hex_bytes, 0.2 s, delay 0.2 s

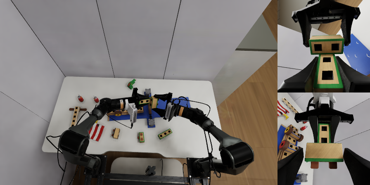R 88 794 375, -90 16 41, 8 -86 51, 78. L 41 800 392, 94 24 25, -9 86 -51, 31. Camera 1089, 0 88 48, 100 0 0

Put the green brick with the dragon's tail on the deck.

80D7FF6FA80080080036E7E17F87F78077E97EFD1E
